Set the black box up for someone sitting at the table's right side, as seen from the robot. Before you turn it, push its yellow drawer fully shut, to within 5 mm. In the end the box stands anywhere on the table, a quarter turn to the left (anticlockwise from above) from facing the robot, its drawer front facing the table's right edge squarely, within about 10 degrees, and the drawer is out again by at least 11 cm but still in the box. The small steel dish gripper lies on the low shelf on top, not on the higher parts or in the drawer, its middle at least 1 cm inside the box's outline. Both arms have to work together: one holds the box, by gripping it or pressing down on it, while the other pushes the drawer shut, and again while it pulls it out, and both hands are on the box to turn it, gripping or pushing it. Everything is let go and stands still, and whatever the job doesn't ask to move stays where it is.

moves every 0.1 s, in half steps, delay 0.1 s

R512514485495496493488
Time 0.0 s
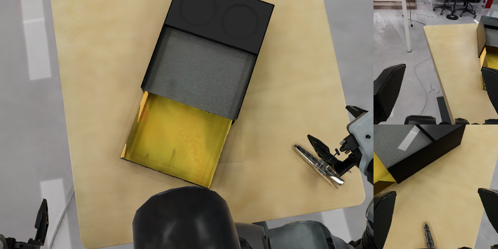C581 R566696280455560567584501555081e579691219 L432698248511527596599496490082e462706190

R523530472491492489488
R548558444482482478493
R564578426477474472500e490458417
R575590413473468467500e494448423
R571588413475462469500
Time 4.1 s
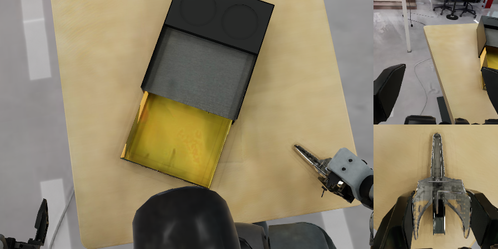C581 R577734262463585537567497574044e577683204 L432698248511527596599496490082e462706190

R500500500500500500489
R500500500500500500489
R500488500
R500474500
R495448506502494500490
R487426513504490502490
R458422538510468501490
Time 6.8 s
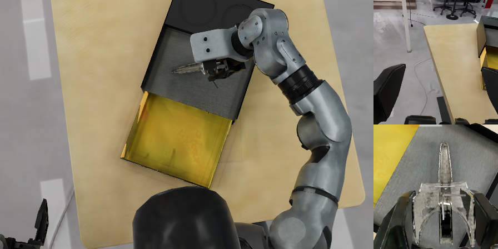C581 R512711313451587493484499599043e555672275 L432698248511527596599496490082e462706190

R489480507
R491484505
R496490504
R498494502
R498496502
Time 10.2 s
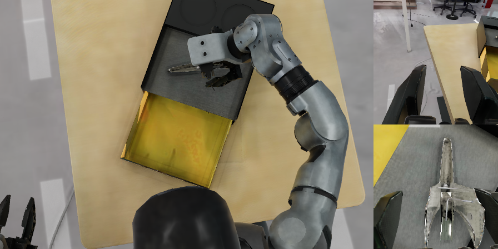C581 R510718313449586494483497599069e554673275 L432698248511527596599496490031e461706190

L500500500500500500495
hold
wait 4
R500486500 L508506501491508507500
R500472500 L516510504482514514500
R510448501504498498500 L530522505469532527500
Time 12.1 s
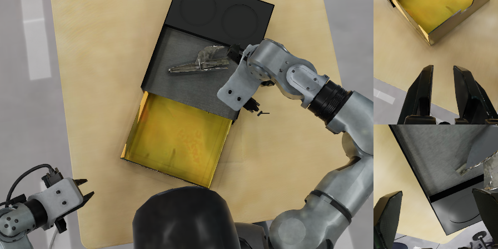C581 R530711314491596527419477554069e568663270 L459718249558574534545505411021e438687189

R534512503523460452500 L576556508492528495500e485510545
R522506504511480473500 L540532502494512497500e492502523
R514504505505492486500 L516514500498506500500
R508502503
R506500503 L497498506
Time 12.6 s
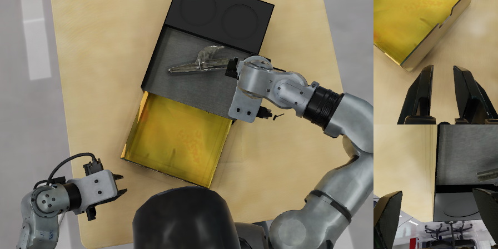C581 R533712314507592538405494530069e568662270 L471727250566572520530500404021e435689197

R506500503 L497498506
R506500503 L497498506
R506500503 L498498504
R504502502
hold
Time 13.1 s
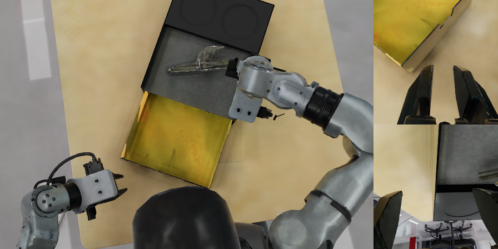C581 R533712314507592539405495530069e568662270 L471727251566573520529500404021e435689197

hold
hold
hold
R500512500500500500460
R500522502500502500460
R500538504502502500464
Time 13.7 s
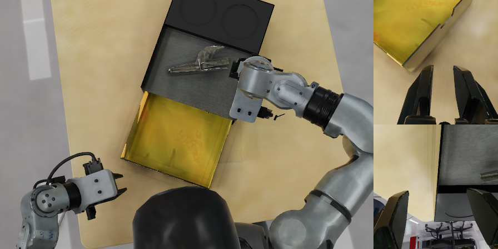C581 R533714314508592539405495530047e568663270 L471726251566573521530501405021e435689197

R500546504502502500483
R502540504502502500494
R500528504
R500512504
R498504502
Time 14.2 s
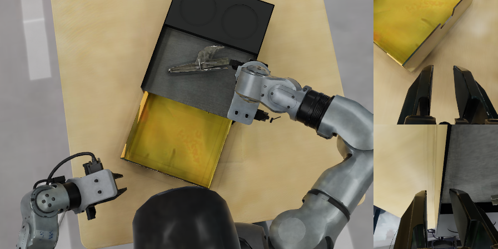C581 R533721314508592539405495532021e566666271 L471726251565573521530501405021e435689197

hold
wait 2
R498500500500500500494 L500510500
R498500500500500500494 L500520502
R498500500500500500490 L500540504
R500500500500500500491 L502554504498502500500
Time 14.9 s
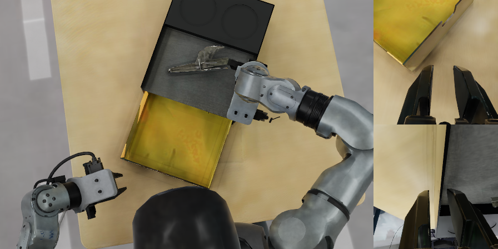C581 R533722314508592539405495532014e566667271 L471728251565573521530502405021e435690198

R500500500500500500493 L506552517
R500500500500500500495 L511546527
L521528548
L526518561
L532512578
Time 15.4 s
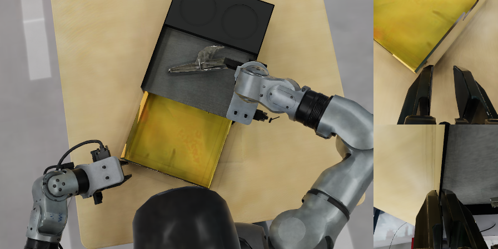C581 R533722314508592539405495532002e566667271 L473736260565573522529503404021e437696206

L536512586494500499500
R500500500500500500504 L537514590492500499500
L535514592492500499500
L531514588492500501500
L524514581494500501500
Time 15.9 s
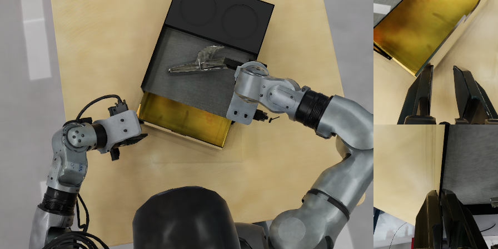C581 R533722314508592539405495532002e566667271 L481736282566572522529503404021e442700227

L518512560
L514510544
L509504529
L510500521
L507498513
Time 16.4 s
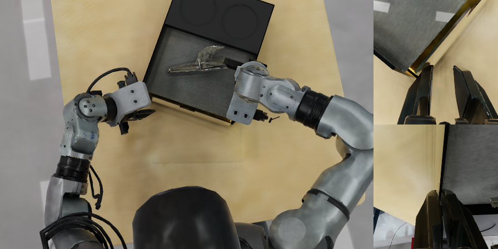C581 R533722314508592539405495532002e566667271 L484738293565573520529500404021e448699239

L507496507
L508494505
L510494505
L510494505
L508492505
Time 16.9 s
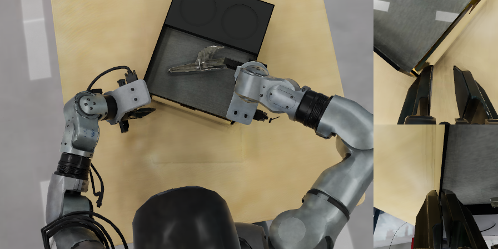C581 R533722314508592539405495532002e566667271 L484738293565573520529499404021e448698240

L506492505
L506494505
L504494502
L502498502
hold
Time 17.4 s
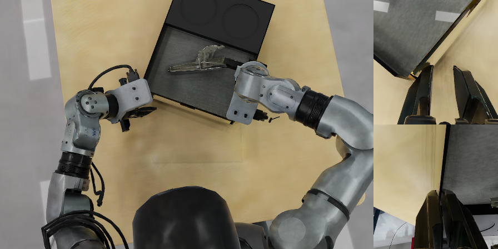C581 R533722314508592539405495532002e566667271 L484738294565573519528500404021e448698241

hold
L498480496
L497462490
L494426477502500500500
L489402467500500500500
L493408471515516512500
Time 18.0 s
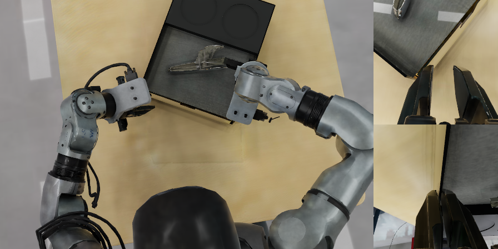C581 R533722314508592539405495532002e566667271 L483729293564574521528504404021e446696240

L494428479528530521500
L496460496545552537500
L496486504556564548500
L493502511557572554500e483466508
L491508513557572556500e487464513
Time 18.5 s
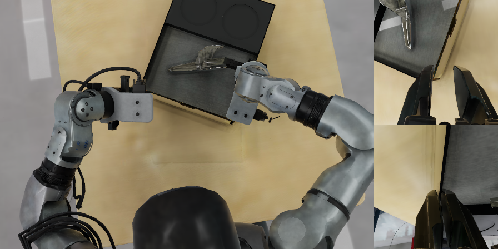C581 R533722314508592539405495532002e566667271 L482717292555580525491535407021e440690240

L490512515553574557500
L492514515549578557500
L488512521544578559500
L488514523540578560500
L487514527534580562500
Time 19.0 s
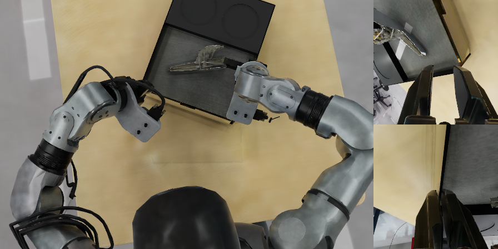C581 R533722314508592539405495532002e566667271 L480716299537587534428550452021e441681246

L485516529532580563500
L482516538526580565500
L477518546524578567500
L471518545515560556500
L460520540508540545500
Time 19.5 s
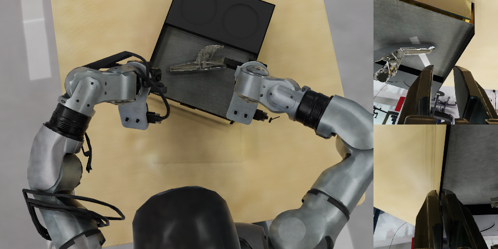C581 R533722314508592539405495532002e566667271 L482714310521589540403514520021e450671257

L465518525501518526500
L475512514499504514500
L480508504499496506500
L487502505
L489500505
